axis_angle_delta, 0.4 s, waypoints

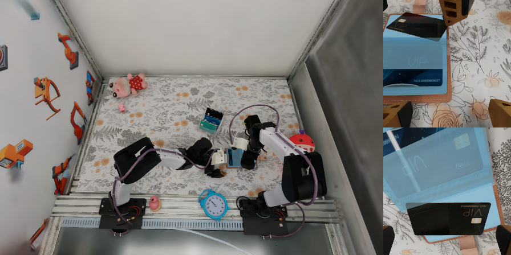R 227 -267 44, -5 -1 -100, 93 -37 -4, 92. L 185 -145 29, -4 -83 -56, -100 2 4, 66. Camera -118 -12 946, 48 2 -87, 2 -100 -1

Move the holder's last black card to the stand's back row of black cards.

right position: 0.0 -0.6 -0.4; rotation: -0.92 0.30 0.26 3.0; gripper: 9.3
left position: 0.3 -0.8 0.9; rotation: -0.90 -0.42 -0.12 3.7; gripper: 6.6
